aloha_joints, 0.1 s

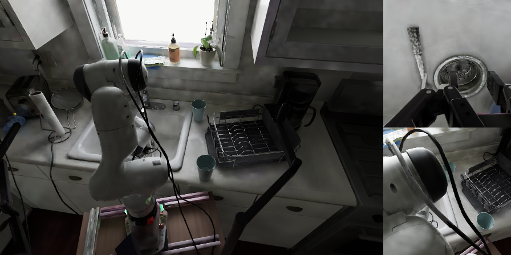R joints 7 25 -11 -150 -56 188 61, 422 49 112, 17 2 -98, 11 99 4, 40. Camera -383 -137 1094, 69 -12 -72, -17 -98 0
[0.125, 0.437, -0.199, -2.613, -0.977, 3.283, 1.065, 0.46]

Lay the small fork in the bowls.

[0.167, 0.503, -0.322, -2.592, -1.016, 3.360, 1.014, 0.46]
